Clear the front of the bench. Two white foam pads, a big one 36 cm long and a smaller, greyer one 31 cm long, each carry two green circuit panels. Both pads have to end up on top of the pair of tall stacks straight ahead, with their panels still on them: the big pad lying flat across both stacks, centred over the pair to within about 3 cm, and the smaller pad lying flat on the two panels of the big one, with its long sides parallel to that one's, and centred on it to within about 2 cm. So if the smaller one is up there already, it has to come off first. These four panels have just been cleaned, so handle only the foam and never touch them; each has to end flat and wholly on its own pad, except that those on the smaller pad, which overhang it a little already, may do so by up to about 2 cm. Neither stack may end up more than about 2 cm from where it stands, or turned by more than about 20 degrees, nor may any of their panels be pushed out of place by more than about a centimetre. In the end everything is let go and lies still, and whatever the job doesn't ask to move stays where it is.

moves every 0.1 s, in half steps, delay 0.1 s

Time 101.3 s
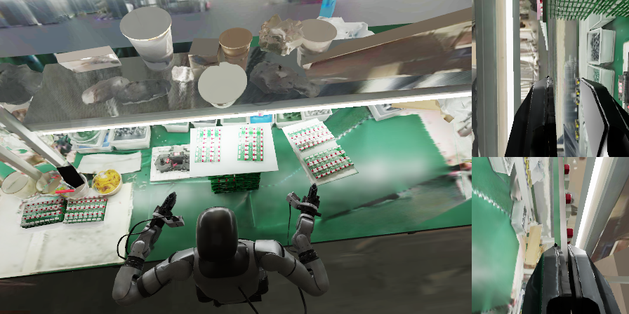C559 R572732361532504595502400503003e561735271 L434737352540501592499600499019e409725265

R482436507506458500497
R465456499506452500497
R444470496506444500497
R434474496506438500497
R419474501508430501497
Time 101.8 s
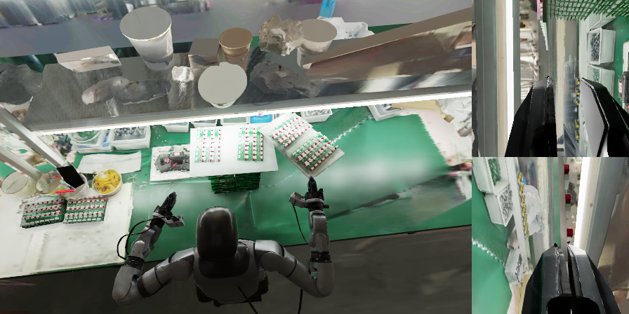C559 R565725362497504600501400504003e563730271 L434737352540501592499600499019e409725265

R410476506507424502497
R404478511507420505497
R403484513505420506497
R414482513504428507497
R425480514502436509497
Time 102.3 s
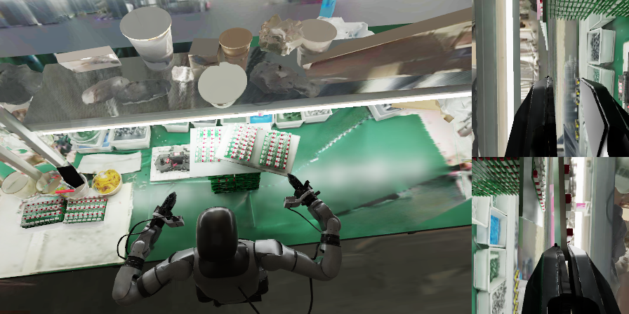C559 R542723365440504580497400502003e567725284 L434737352540501592499600499019e409725265

R445478521501452507497
R458474528499464508497
R471484549498480507497
R477490565500492506497
R487506564
